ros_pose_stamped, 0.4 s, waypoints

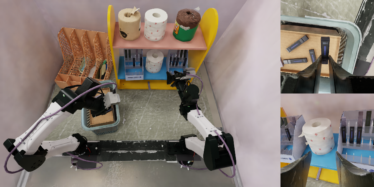R 367 -218 269, 95 25 17, 28 -94 -18, 46. L 141 146 229, 18 -52 -84, -96 -27 -4, 12. Camera -178 -8 951, 51 -3 -86, -1 -100 3
right_pose: {position: {x: 0.3673, y: -0.2184, z: 0.2693}, orientation: {x: -0.645, y: -0.026, z: -0.745, w: 0.168}}
right_gripper: {position: 0.0462}
left_pose: {position: {x: 0.1410, y: 0.1462, z: 0.2293}, orientation: {x: 0.760, y: -0.584, z: 0.240, w: 0.156}}
left_gripper: {position: 0.0123}

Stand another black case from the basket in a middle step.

right_pose: {position: {x: 0.3219, y: -0.1834, z: 0.2737}, orientation: {x: -0.632, y: -0.044, z: -0.717, w: 0.291}}
left_pose: {position: {x: 0.1499, y: 0.1070, z: 0.2577}, orientation: {x: 0.740, y: -0.533, z: 0.315, w: 0.262}}
left_gripper: {position: 0.0000}
